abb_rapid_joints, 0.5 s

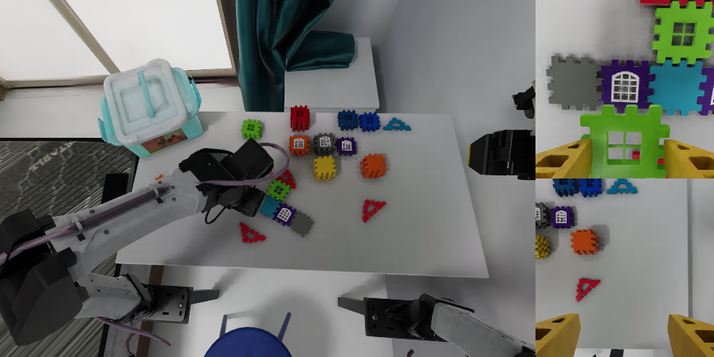R joints -13 77 96 -84 -7 -11, 272 -352 299, 43 2 -90, 1 -100 -2, 55. L joints -44 95 65 -48 -4 -18, 252 86 79, 21 -9 -97, -43 -90 -1, 43. Camera 54 -5 719, 36 6 -93, 6 -100 -4
T_ROB_R: MoveAbsJ [-12.8,77.5,96.5,-84.5,-6.6,-11.3], vmax, fine, tool0;
T_ROB_R: g_MoveTo 55.0;
T_ROB_L: MoveAbsJ [-43.9,95.3,65.2,-47.9,-4.1,-18.1], vmax, fine, tool0;
T_ROB_L: g_MoveTo 42.7;

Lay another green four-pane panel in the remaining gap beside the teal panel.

T_ROB_R: g_MoveTo 55.7;
T_ROB_L: MoveAbsJ [-54.4,91.1,54.4,-39.5,-6.4,-26.3], vmax, fine, tool0;
T_ROB_L: g_MoveTo 27.7;
